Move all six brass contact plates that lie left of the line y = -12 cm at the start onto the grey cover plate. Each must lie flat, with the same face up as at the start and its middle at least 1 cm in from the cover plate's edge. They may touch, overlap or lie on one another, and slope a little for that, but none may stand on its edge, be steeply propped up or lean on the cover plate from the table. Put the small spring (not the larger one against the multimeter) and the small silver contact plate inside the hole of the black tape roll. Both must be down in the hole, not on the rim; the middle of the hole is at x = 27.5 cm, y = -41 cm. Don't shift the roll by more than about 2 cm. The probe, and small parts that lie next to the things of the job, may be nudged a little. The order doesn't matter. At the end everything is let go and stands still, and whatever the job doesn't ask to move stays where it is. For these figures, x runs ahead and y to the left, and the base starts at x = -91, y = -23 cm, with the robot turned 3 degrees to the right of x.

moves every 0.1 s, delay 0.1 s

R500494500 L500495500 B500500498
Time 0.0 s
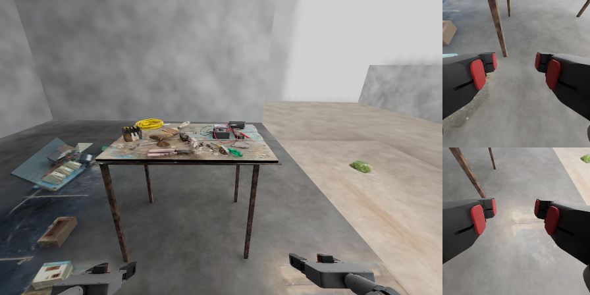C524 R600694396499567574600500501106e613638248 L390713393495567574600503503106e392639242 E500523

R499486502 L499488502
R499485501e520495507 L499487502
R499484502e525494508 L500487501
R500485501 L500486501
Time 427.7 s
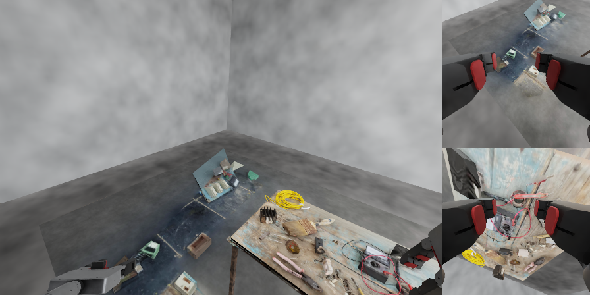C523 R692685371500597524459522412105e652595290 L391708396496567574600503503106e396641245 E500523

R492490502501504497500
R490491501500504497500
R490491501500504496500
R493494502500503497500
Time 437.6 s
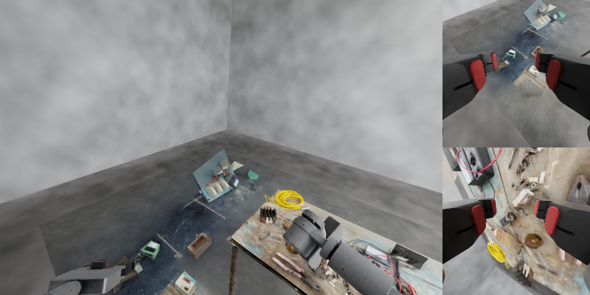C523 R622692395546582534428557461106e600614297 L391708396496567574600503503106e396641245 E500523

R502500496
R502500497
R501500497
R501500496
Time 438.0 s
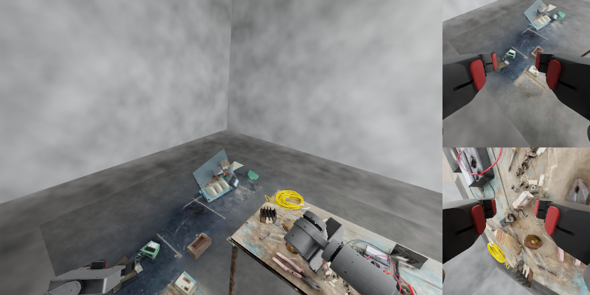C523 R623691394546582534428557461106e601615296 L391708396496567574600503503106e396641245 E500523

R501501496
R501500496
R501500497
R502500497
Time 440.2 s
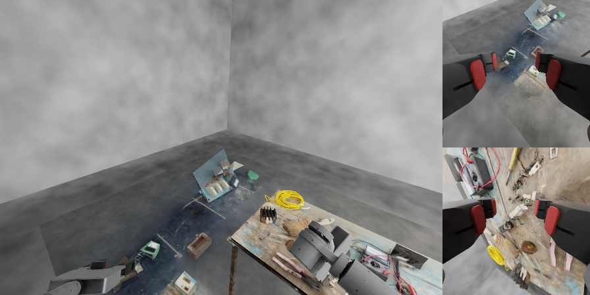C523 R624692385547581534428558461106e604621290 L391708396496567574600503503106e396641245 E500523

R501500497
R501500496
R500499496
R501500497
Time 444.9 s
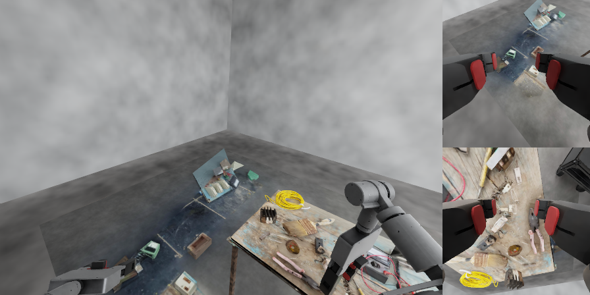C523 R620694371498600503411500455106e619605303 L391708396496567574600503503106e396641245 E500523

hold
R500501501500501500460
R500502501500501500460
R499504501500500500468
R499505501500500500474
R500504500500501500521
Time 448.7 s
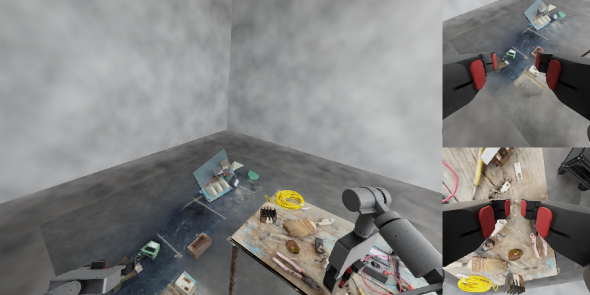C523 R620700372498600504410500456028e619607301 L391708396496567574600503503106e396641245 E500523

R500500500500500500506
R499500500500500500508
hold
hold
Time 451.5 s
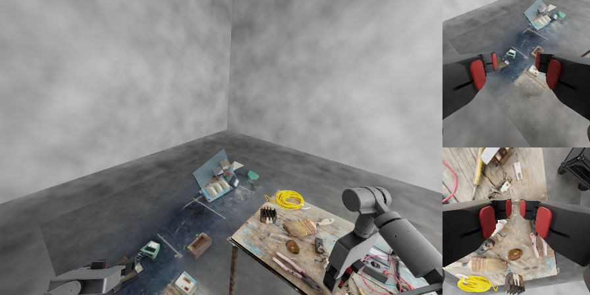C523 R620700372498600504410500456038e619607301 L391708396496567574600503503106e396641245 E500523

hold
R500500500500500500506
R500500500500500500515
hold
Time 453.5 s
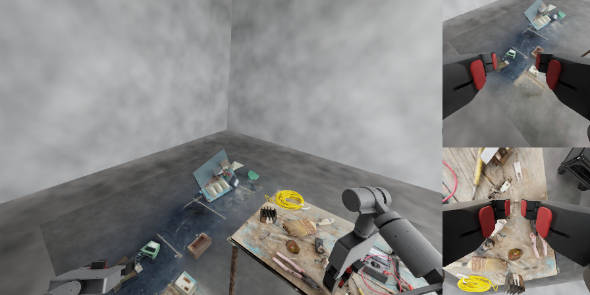C523 R620700372498600504410500456036e619607301 L391708396496567574600503503106e396641245 E500523

hold
R500500500500500500514
hold
hold
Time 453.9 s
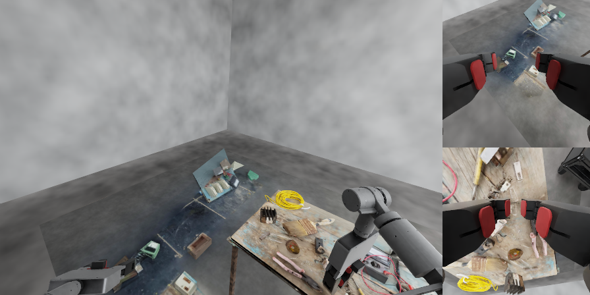C523 R620700372498600504410500456033e619607301 L391708396496567574600503503106e396641245 E500523

R500500500500500500506
R499500500500500500512
hold
hold
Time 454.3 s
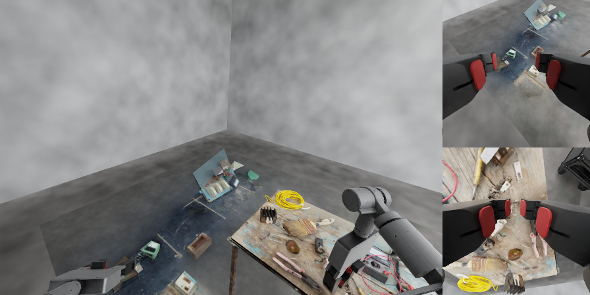C523 R620700372498600504410500456018e619607301 L391708396496567574600503503106e396641245 E500523

R500500500500500500513
R500500499500500500510
hold
hold
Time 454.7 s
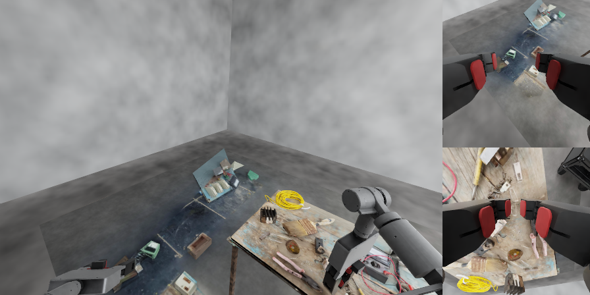C523 R620700371498600504410500456018e619607301 L391708396496567574600503503106e396641245 E500523

R500499501500500500512
R500500500500500500511
hold
R500499500500500500507
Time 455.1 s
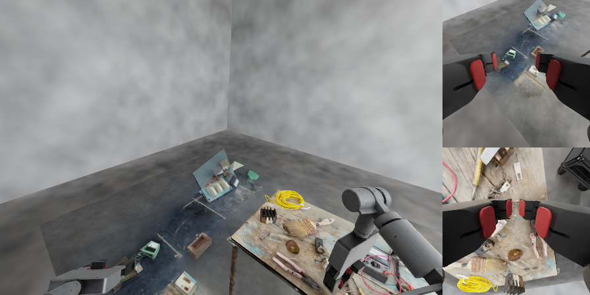C523 R620700371498600504410500456021e619607301 L391708396496567574600503503106e396641245 E500523

R500499500500500500514
hold
hold
R500500500500500500509
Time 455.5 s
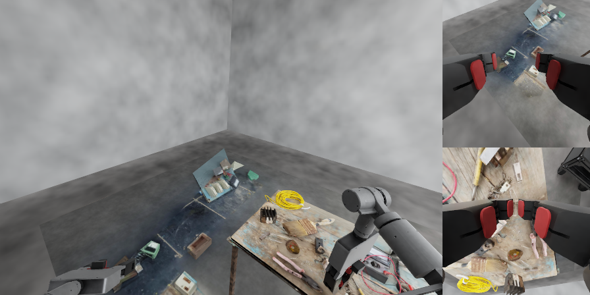C523 R620700371498600504410500456022e619607301 L391708396496567574600503503106e396641245 E500523

R500500500500500500511
hold
hold
R501500500500500500513
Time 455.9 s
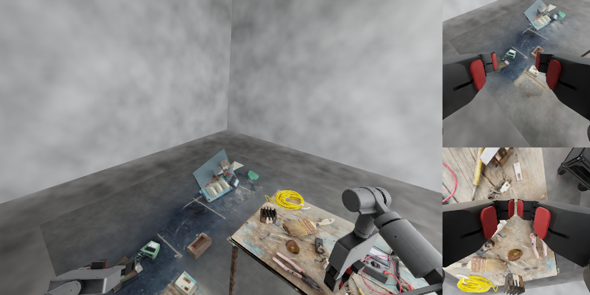C523 R620700371498600504410500456025e619607301 L391708396496567574600503503106e396641245 E500523

R500500500500500500511
hold
hold
R500500500500500500515
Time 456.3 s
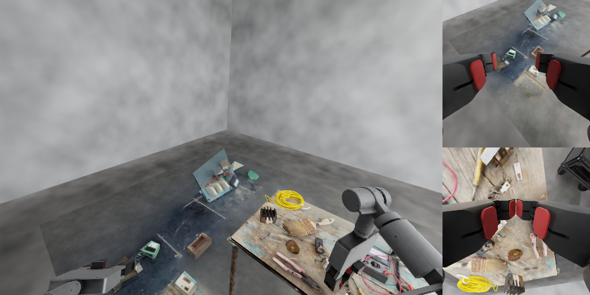C523 R620700371498600504410500456025e619607301 L391708396496567574600503503106e396641245 E500523

hold
hold
R500500500500500500510
R500500500500500500511
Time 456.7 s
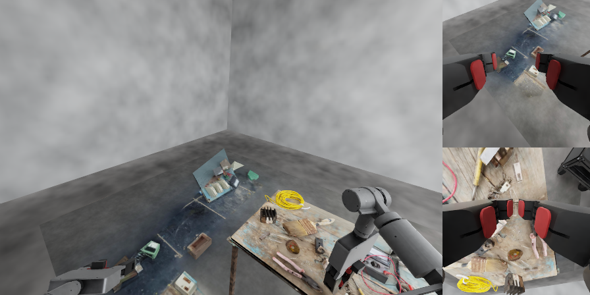C523 R620700371498600504410500456031e619607301 L391708396496567574600503503106e396641245 E500523

hold
hold
R500500500500500500513
R500500500500500500511
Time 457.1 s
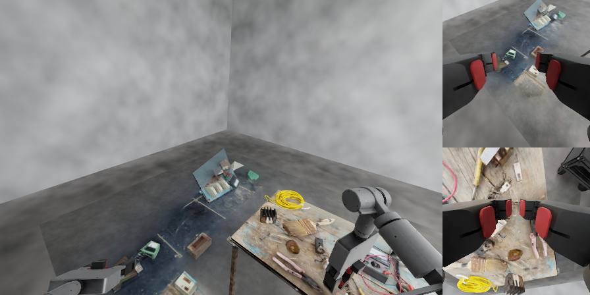C523 R620700371498600504410500456038e619607301 L391708396496567574600503503106e396641245 E500523

hold
hold
R500500500500500500511
R501500500500500500510
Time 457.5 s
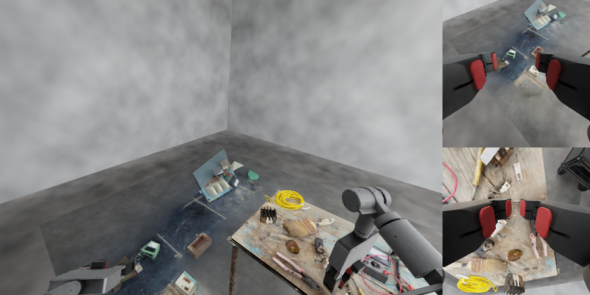C523 R620700371498600504410500456035e619607301 L391708396496567574600503503106e396641245 E500523

hold
hold
R500500500500500500514
R500500500500500500505
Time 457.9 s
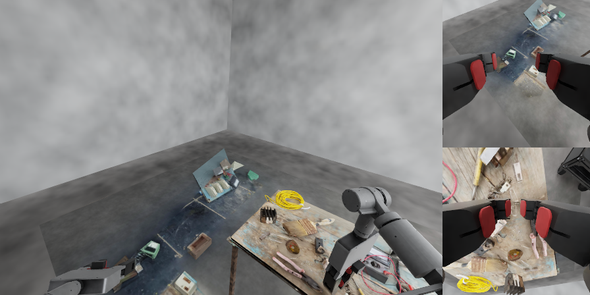C523 R620700371498600504410500456037e619607301 L391708396496567574600503503106e396641245 E500523

hold
R500499500500500500505
R500499500500500500515
hold
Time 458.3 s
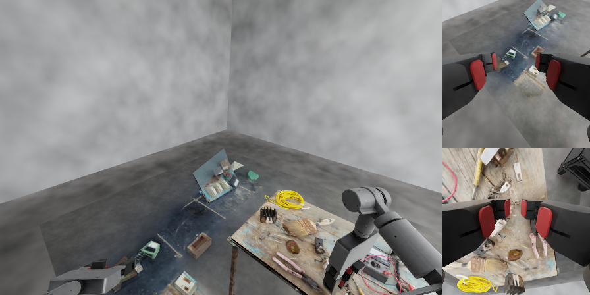C523 R620700371498600504410500456037e619607301 L391708396496567574600503503106e396641245 E500523

hold
R500500500500500500511
R500500500500500500512
hold
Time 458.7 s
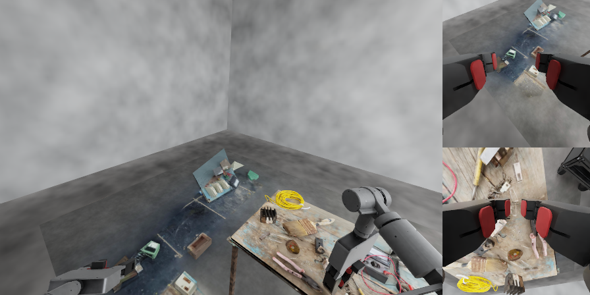C523 R620700371498600504410500456036e619607301 L391708396496567574600503503106e396641245 E500523

hold
R500500500500500500515
R500500500500500500508
hold
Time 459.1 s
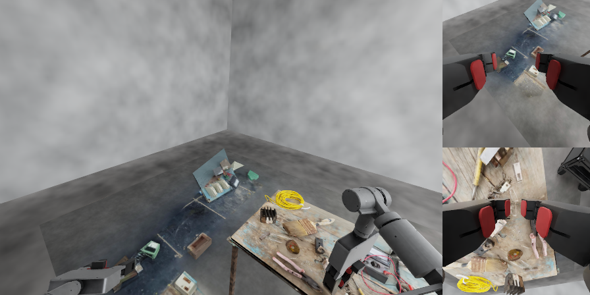C523 R620700371498600504410500456034e619607301 L391708396496567574600503503106e396641245 E500523

R500500500500500500507
R500500500500500500512
hold
hold
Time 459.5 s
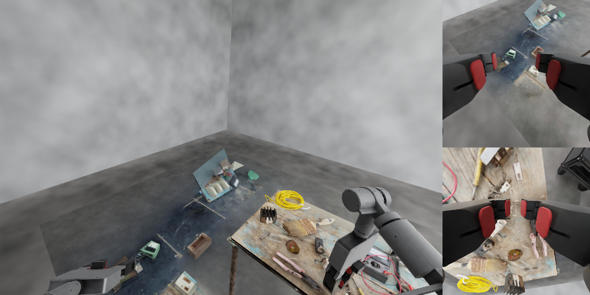C523 R620700371498600504410500456030e619607301 L391708396496567574600503503106e396641245 E500523

R500500500500500500508
R500500500500500500514
hold
hold
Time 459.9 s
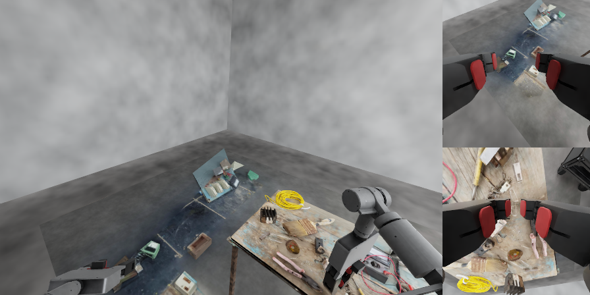C523 R620700371498600504410500456027e619607301 L391708396496567574600503503106e396641245 E500523

R500500500500500500512
R500500500500500500512
hold
hold
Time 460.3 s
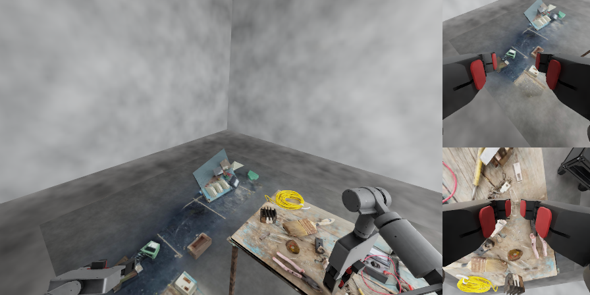C523 R620700371498600504410500456026e619607301 L391708396496567574600503503106e396641245 E500523

R500500500500500500514
R500500500500500500508
hold
R500500500500500500507
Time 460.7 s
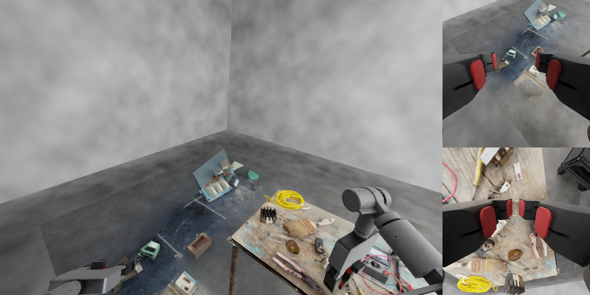C523 R620700371498600504410500456020e619607301 L391708396496567574600503503106e396641245 E500523

R500500500500500500514
hold
hold
R500500500500500500505
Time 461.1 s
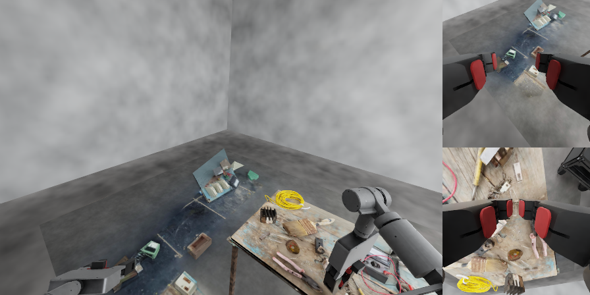C523 R620700371498600504410500456021e619607301 L391708396496567574600503503106e396641245 E500523

R500500500500500500512
hold
hold
R500500500500500500508
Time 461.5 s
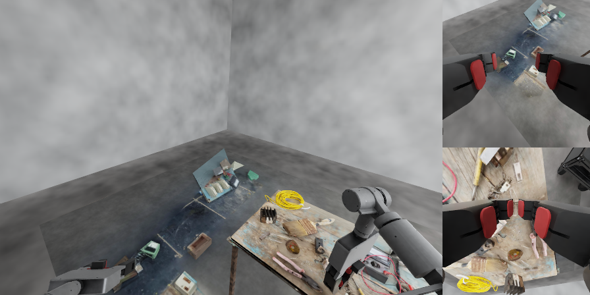C523 R620700371498600504410500456020e619607301 L391708396496567574600503503106e396641245 E500523

R500500500500500500516
hold
hold
R500499500500500500513
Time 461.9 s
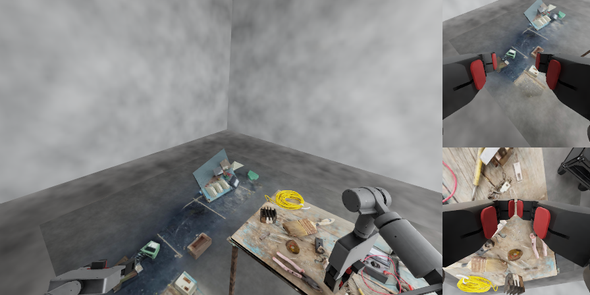C523 R620700371498600504410500456025e619607301 L391708396496567574600503503106e396641245 E500523

R500499500500500500510
hold
hold
R500500500500500500514
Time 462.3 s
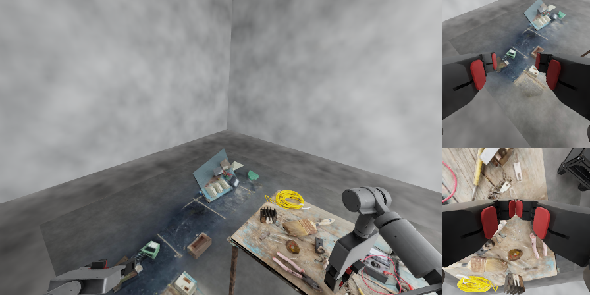C523 R620700371498600504410500456025e619607301 L391708396496567574600503503106e396641245 E500523

hold
hold
R500500499500500500507
R500500500500500500517
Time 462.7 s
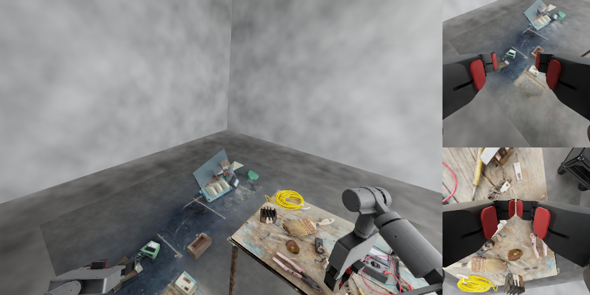C523 R620700371498600504410500456027e619607301 L391708396496567574600503503106e396641245 E500523

hold
hold
R500500499500500500514
R500500500500500500510
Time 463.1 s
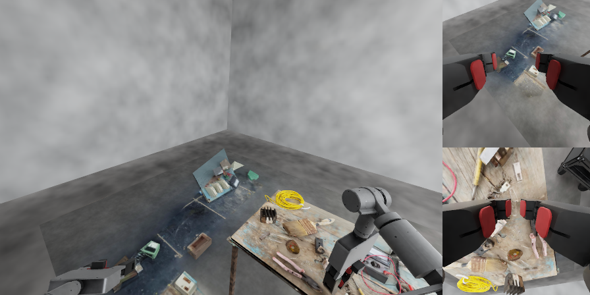C523 R620700371498600504410500456038e619607301 L391708396496567574600503503106e396641245 E500523

hold
R500500500500500500506
R500500500500500500512
hold
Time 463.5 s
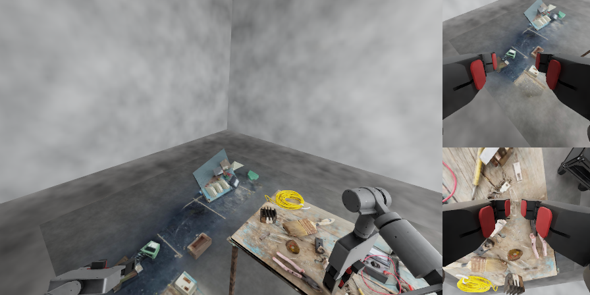C523 R620700371498600504410500456037e619607301 L391708396496567574600503503106e396641245 E500523

hold
R500499500500500500513
R500500500500500500512
hold
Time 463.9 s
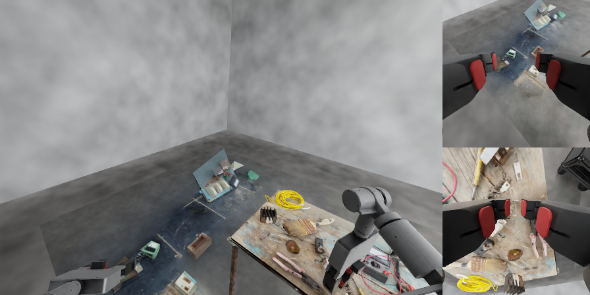C523 R620700371498600504410500456036e619607301 L391708396496567574600503503106e396641245 E500523

hold
R500499500500500500510
R500500500500500500514
hold
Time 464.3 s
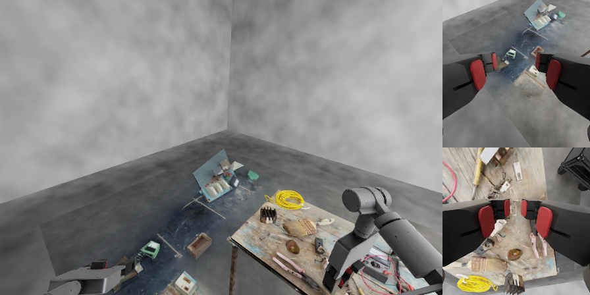C523 R620700371498600504410500456037e619607301 L391708396496567574600503503106e396641245 E500523

hold
R500499500500500500508
R500500500500500500511
R500500500
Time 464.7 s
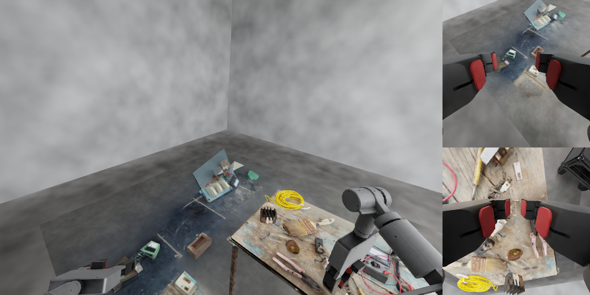C523 R620700372498600504410500456037e619607301 L391708396496567574600503503106e396641245 E500523

hold
R500500500500500500507
R500500500500500500517
hold
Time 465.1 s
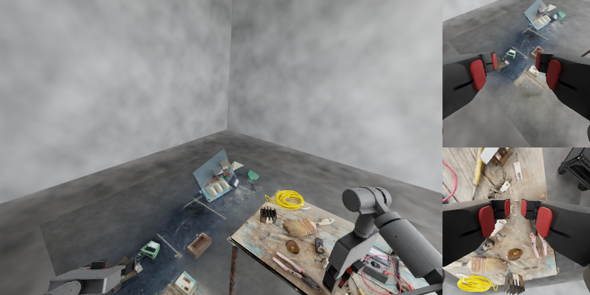C523 R620700372498600504410500456037e619607301 L391708396496567574600503503106e396641245 E500523

hold
R500500500500500500513
R500500500500500500510
hold
